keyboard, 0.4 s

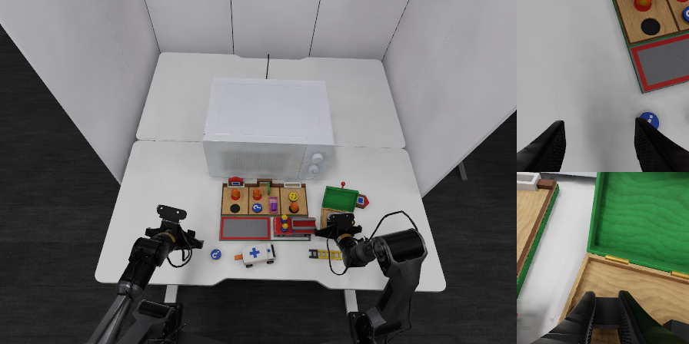R 295 1041 436, -8 61 79, 100 1 10, 17. L -205 881 324, 12 85 52, 97 0 -24, 50. Camera 1073, 2 85 52, 100 -2 0

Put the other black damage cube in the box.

R> f5 x14 L> x1
